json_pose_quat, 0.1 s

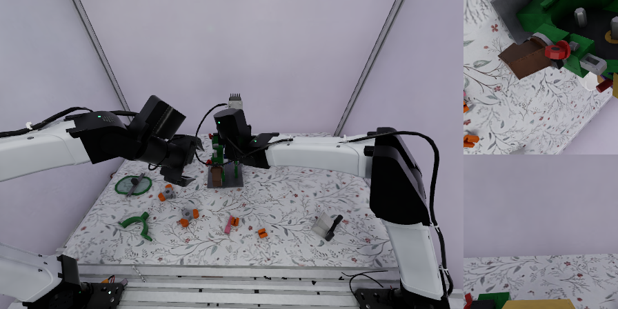R 447 11 264, 97 4 -23, 3 -100 -3, 23. L 279 118 245, 50 -39 -77, 74 -28 62, 83. Camera -74 2 598, 74 3 -67, 2 -100 -2
{"right": {"position": [0.447, 0.011, 0.264], "rotation": [0.021, -0.783, -0.002, -0.622], "gripper": 0.023}, "left": {"position": [0.279, 0.118, 0.245], "rotation": [0.318, 0.791, 0.511, 0.113], "gripper": 0.083}}

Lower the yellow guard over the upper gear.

{"right": {"position": [0.447, 0.015, 0.250], "rotation": [0.017, -0.793, -0.024, -0.609], "gripper": 0.000}, "left": {"gripper": 0.082}}
